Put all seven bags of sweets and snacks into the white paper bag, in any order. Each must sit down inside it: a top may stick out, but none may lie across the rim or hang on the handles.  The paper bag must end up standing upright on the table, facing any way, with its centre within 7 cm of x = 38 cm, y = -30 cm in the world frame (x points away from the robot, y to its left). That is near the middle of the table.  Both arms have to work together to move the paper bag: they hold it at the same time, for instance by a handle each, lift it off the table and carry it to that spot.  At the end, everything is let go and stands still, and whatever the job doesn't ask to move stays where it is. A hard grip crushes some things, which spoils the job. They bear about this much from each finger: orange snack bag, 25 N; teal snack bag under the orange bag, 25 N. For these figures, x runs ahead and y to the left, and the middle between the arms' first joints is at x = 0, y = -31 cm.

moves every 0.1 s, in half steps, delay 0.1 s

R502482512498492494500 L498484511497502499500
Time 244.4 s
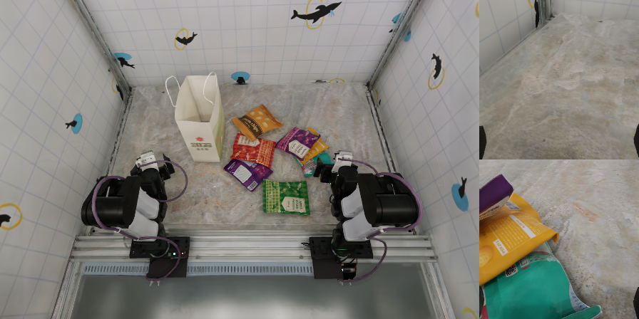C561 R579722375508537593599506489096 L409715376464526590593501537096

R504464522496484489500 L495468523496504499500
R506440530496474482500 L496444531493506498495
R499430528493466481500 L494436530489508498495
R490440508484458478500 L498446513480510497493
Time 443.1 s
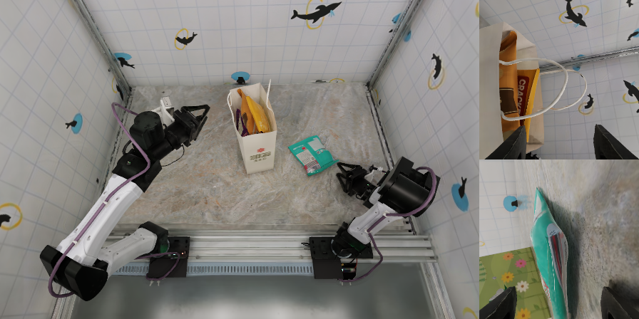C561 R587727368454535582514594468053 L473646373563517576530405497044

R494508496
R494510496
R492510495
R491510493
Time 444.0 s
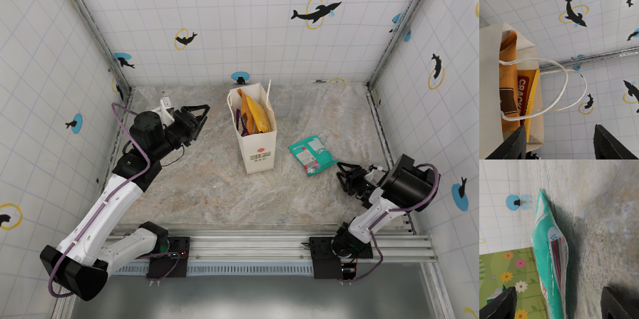C561 R587727369454532583516595472053 L473646373563517576530405497044

R493510492
R493510492
R494510494495502504500
R494510494495502504500
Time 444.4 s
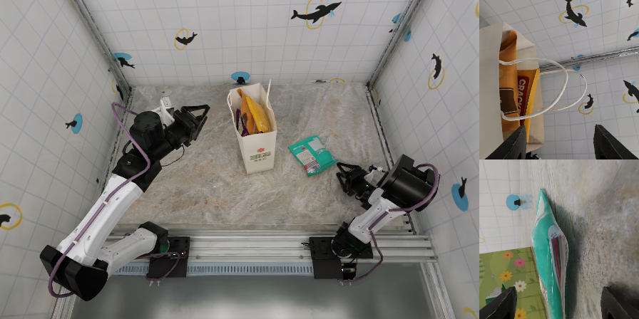C561 R587727369455532583517595473053 L473646373563517576530405497044

R494508494493502505500
R496506495494500506500
R496506495494500506500
R494506496494500506500
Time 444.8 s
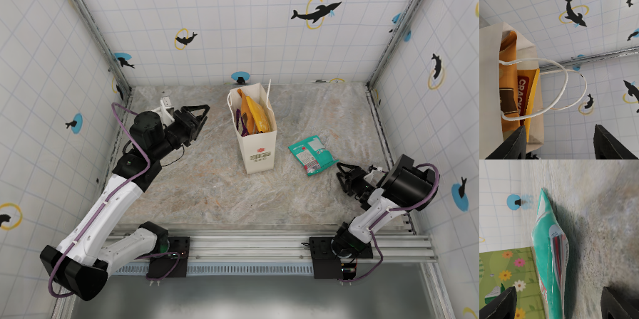C561 R587727368455532583518595474053 L473646373563517576530405497044

R496506495494500506500
R496506495494500506500
R496506495494500506500
R496506495494500506500
R496506495494500506500
R496506495494500506500
R496508495494500506500
R495498498493502505500
R494490500493502505500
R484492514494500506500
R477496530496500506500
R477496542
R484496544
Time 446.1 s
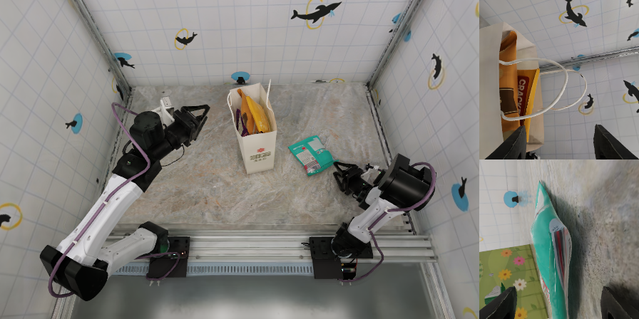C561 R582727371452533581516594471053 L473646373563517576530405497044

R494494543502506499500
R504494535500508500500
R508494533500508500500
R510494533500508500500
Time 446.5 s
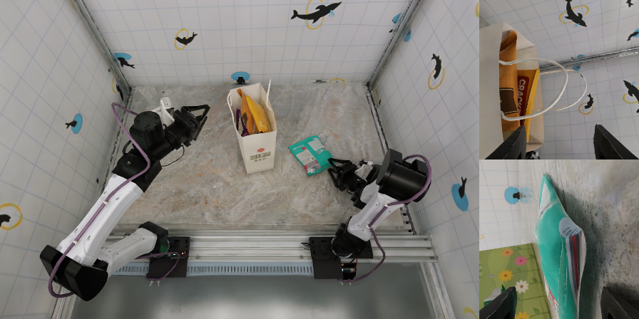C561 R579727374452533581516594471053 L473646373563517576530405497044

R506496534
R506496534
R506496534
R506496534
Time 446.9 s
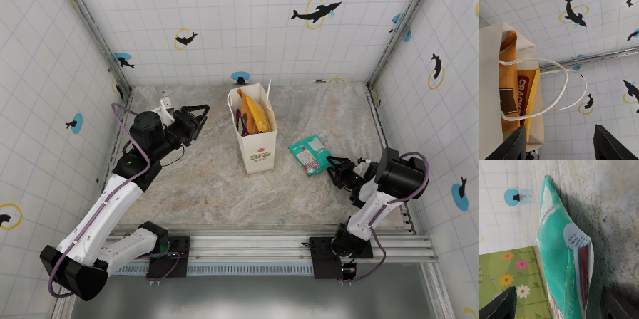C561 R578727377452533581515594471053 L473646373563517576530405497044

R508498529
R511496524
R511496519
R511498519
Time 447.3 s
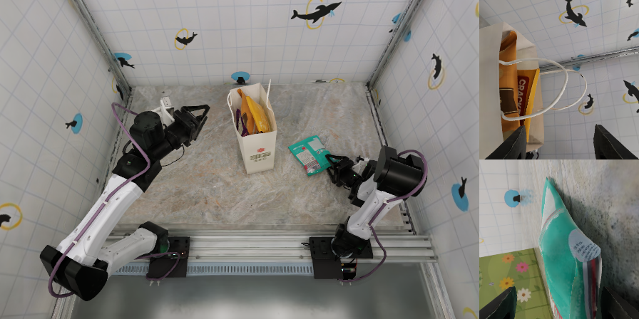C561 R577727378452533581515594470053 L473646373563517576530405497044

R511498517
R512498517
R512498517
R512498517
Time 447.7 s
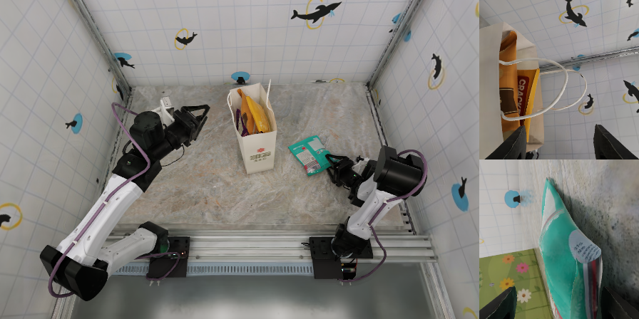C561 R577727378453533582515594470053 L473646373563517576530405497044

R512498515
R508498510
R507498508
R507498508
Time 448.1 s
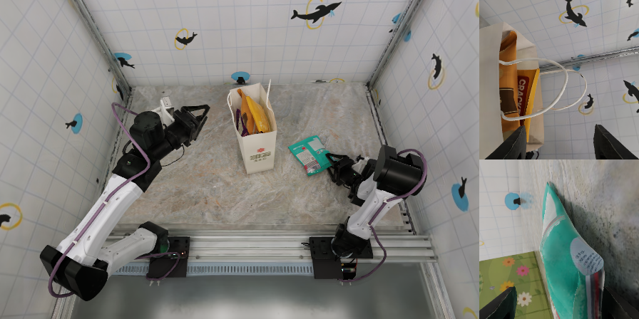C561 R578727379453533582515594470053 L473646373563517576530405497044

R507498508
R506498506
R505498502
R503498501
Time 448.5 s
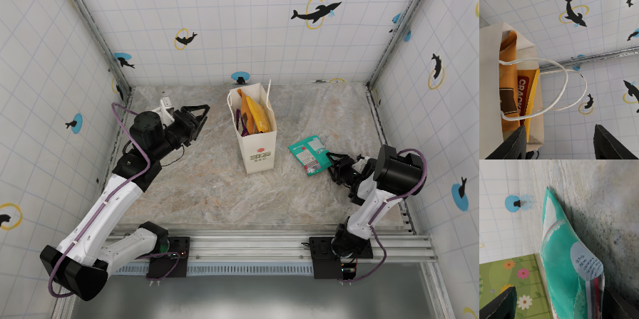C561 R579727380454533582515594470053 L473646373563517576530405497044

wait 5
R503498501502500499495
R501498502502500499495
R500496500502498499494
R496494501504496499494
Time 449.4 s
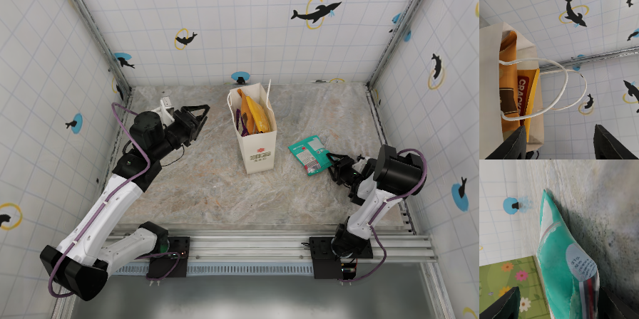C561 R579728380455535582514594468047 L473646373563517576530405497044

R496492501504496499494
R494490502506496498494
R496488501506496498494
R499488503508496497494
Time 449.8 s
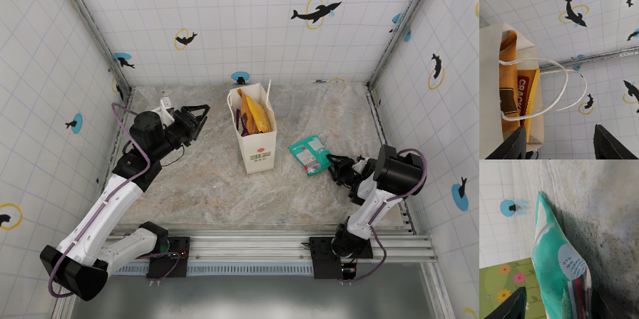C561 R579728380456536582514593467038 L473646373563517576530405497044

R497488503508496497494
R497488503508496499494
R497488503506496500494
R497488503506496500494
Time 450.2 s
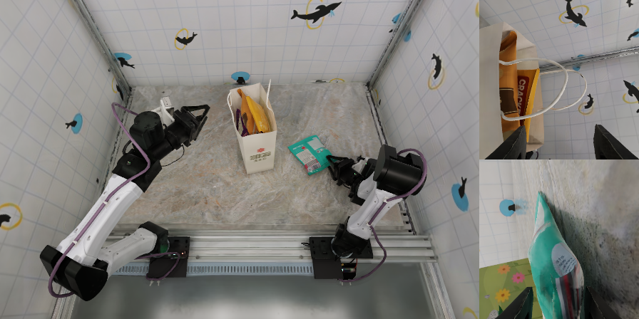C561 R579728380456536582515593467029 L473646373563517576530405497044

R494488502506496500494
R496488501506496500494
R497490503506496500494
R498494501504498501494
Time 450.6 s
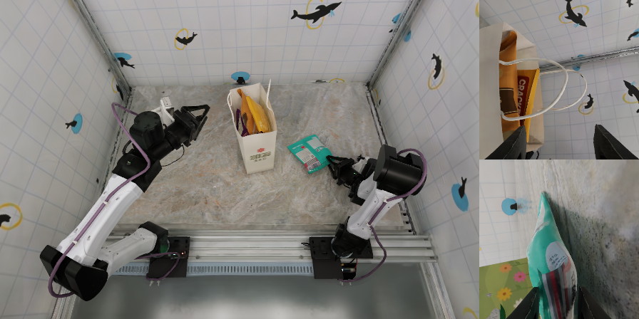C561 R579727380455534582515594469021 L473646373563517576530405497044

R498496501502498499494
R500500500500500500494
R499502498498500501494
R500502500498500501494
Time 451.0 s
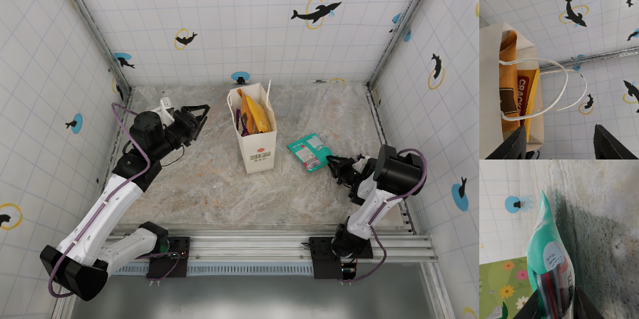C561 R579727380454533583516594471017 L473646373563517576530405497044

R499502498498500501495
R500502500498500501507
hold
hold
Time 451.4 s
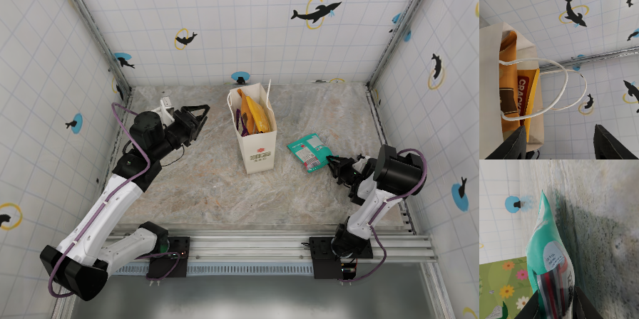C561 R579727380454533583516594471017 L473646373563517576530405497044

hold
hold
hold
hold
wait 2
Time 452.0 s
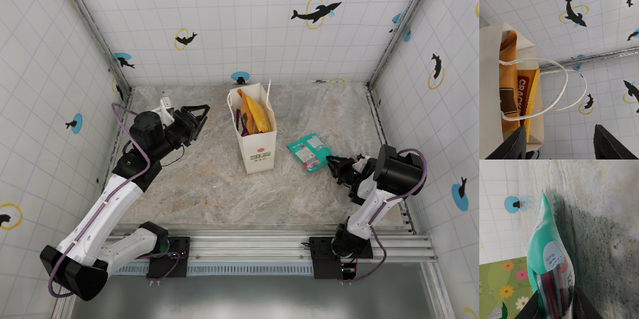C561 R579727380454534582515594470017 L473646373563517576530405497044

R501474497
R501448497
R501424497
R502424495
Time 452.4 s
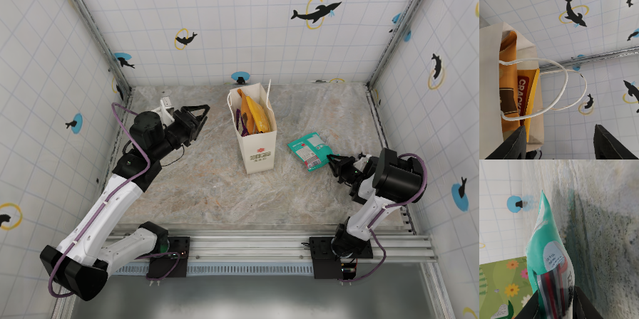C561 R579719381455532583517595473017 L473646373563517576530405497044

R500438489493500505500
R499446485488500507500
R500472487488502507500
R500492489489502506500
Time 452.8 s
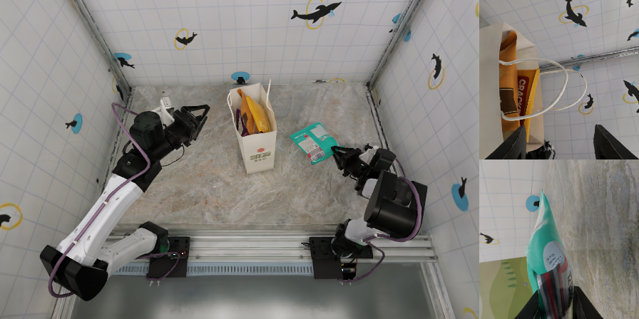C561 R579707380454531583518595475017 L473646373563517576530405497044

R501512491489502506500
R502510493493502505500
R505504496
R506500498
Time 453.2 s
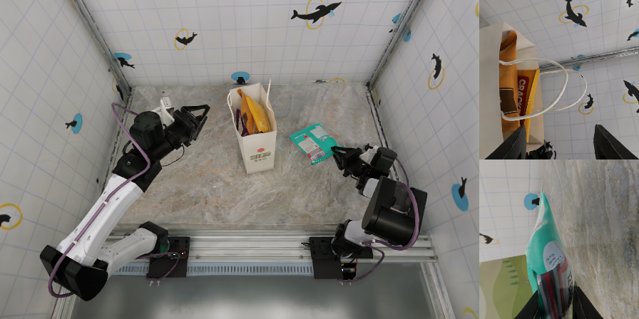C561 R579708379454533582516594471017 L473646373563517576530405497044

hold
hold
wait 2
R493454517503502497500
R486410533505504492500
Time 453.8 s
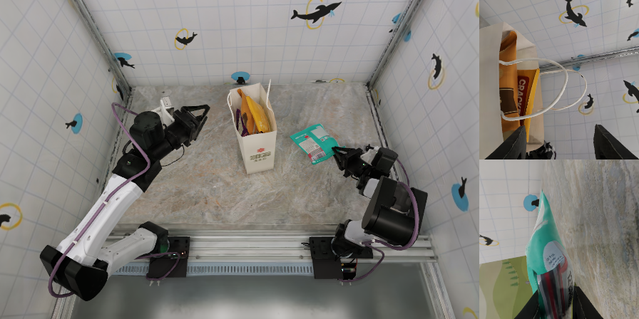C561 R579708379454534582515594470017 L473646373563517576530405497044

R483368547510506488500
R482360551508510487500
R484378544498516490500
R486394539493520492500
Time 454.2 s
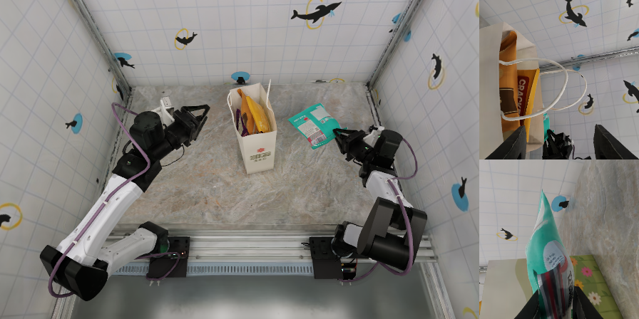C561 R574682387454527585524596482017 L473646373563517576530405497044

R487392534493522492500
R488386532497524491500
R485380529498524490500
R484376525500524489500
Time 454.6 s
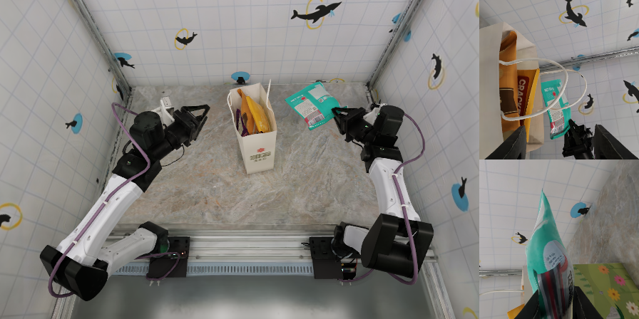C561 R569662392458527587528595483017 L473646373563517576530405497044

R480376520500524489500
R479378518500526489500
R470390517498526488500
R467402520496528489500
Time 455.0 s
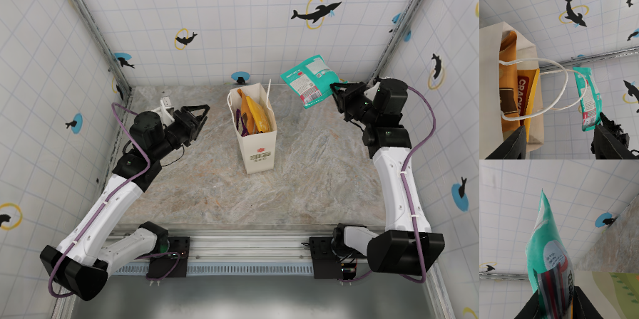C561 R561636393462523590532594489017 L473646373563517576530405497044

R454416514493528488500
R446422511493530486500
R444446505492528484500
R453468504492530484500
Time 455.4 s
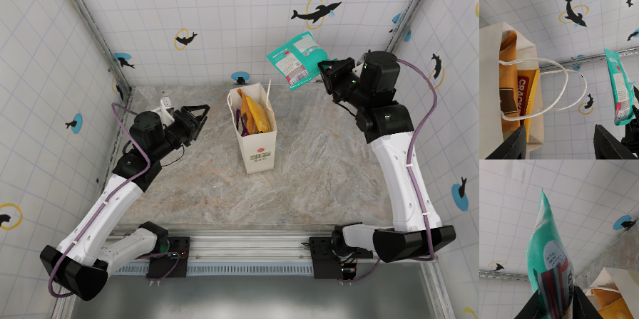C561 R546618392465524591538592491017 L473646373563517576530405497044

R461488503492530484500
R480498509493528488500
R475496507497526486500
R465490504499526485500
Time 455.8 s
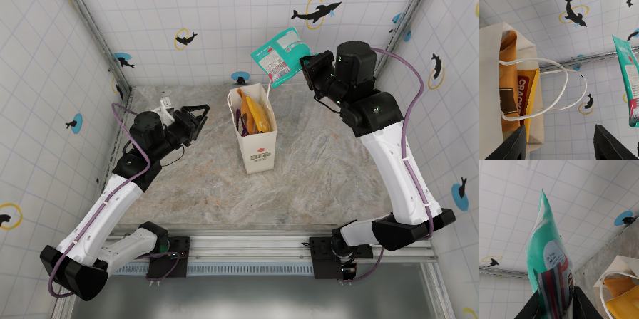C561 R537616390470529591544589486017 L473646373563517576530405497044

R444482499502524487500
R460488502502522489500
R467496501502526487500
R463500498503526484500
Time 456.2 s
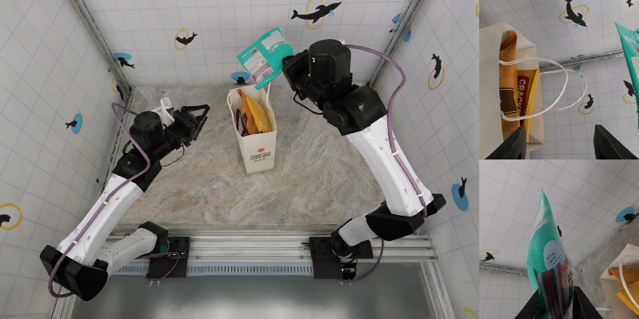C561 R525614388473531591549586486017 L473646373563517576530405497044

R452496496505524483500
R451504494503522478500
R463510496503524473500
R481520500504524469500
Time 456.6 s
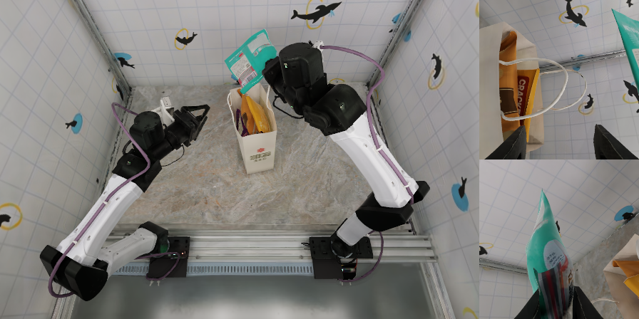C561 R513613385476532592556582486017 L473646373563517576530405497044

R496530501504522463500
R505542509505518454500
R500550513505512449500
R492566518504508446500
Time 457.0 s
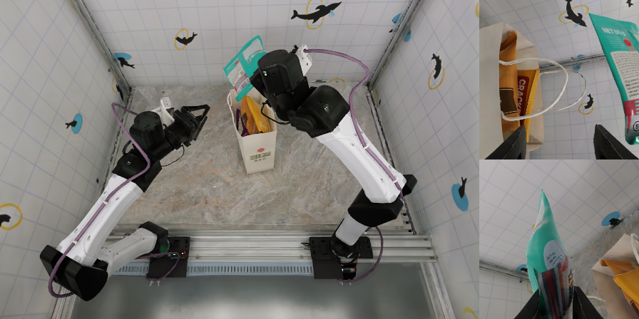C561 R510617383483535592567572485017 L473646373563517576530405497044

R487576522504504447500
R487564522507504455500
R488544521509504467500
R491518516513506478500
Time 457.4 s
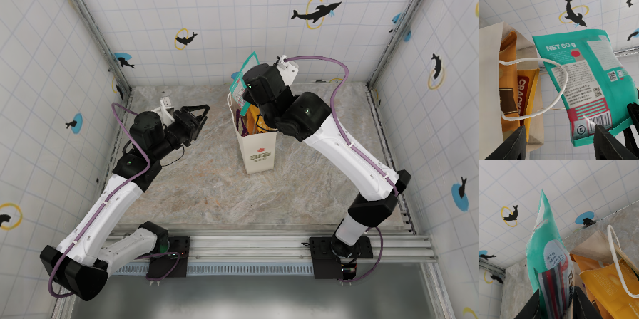C561 R508631385488543590583553486017 L473646373563517576530405497044

R493508515514508484500
R494508513512508485500
R496510512512508487500
R496514512510510488500
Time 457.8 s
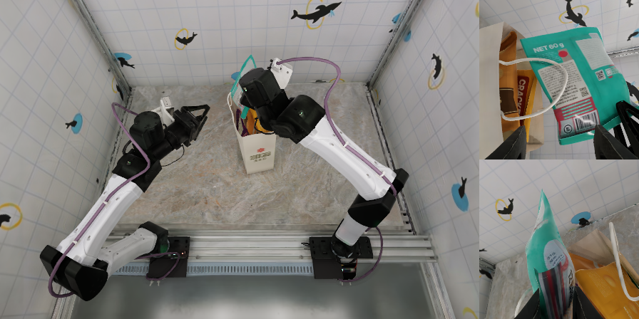C561 R506633386488542590586549488017 L473646373563517576530405497044

R496518512510510488500
R496510512511510490500
R498508511511510490500
R499502509510510492500
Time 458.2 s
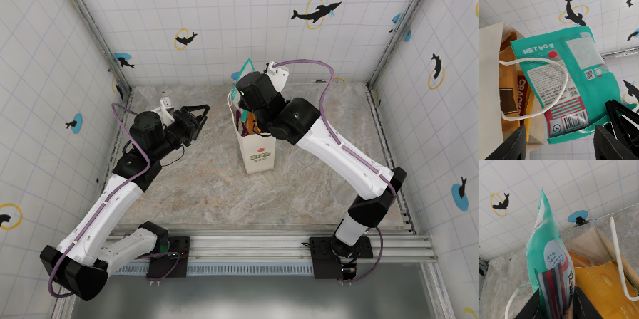C561 R506636386489543590589545489017 L473646373563517576530405497044

R500498511511510494500
R502498510511512494500
R502498510511512494500
R502498510511512496500
